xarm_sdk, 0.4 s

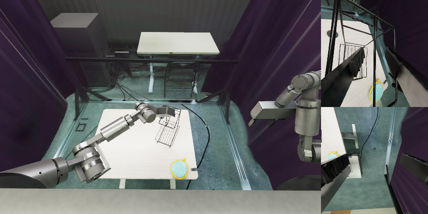R 475 -541 396, 1 -4 -100, -1 -100 4, 96. L 628 -70 260, 34 -60 -72, -33 -79 51, 39. Base. Camera 62 2 1036, 64 0 -77, 1 -100 0
right.set_servo_cartesian([474.6, -540.7, 395.8, 177.9, -0.6, -0.3])
right.set_gripper_position(850)
left.set_servo_cartesian([627.9, -70.0, 259.9, 144.8, -27.9, -4.4])
left.set_gripper_position(345)
base.move(0.0, 0.0, 0.0)

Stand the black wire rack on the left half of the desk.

right.set_servo_cartesian([474.6, -540.5, 395.7, 178.0, -0.6, -0.3])
left.set_servo_cartesian([628.3, -70.0, 259.2, 144.8, -27.9, -4.8])
left.set_gripper_position(204)
base.move(-0.1, 0.1, 0.0)
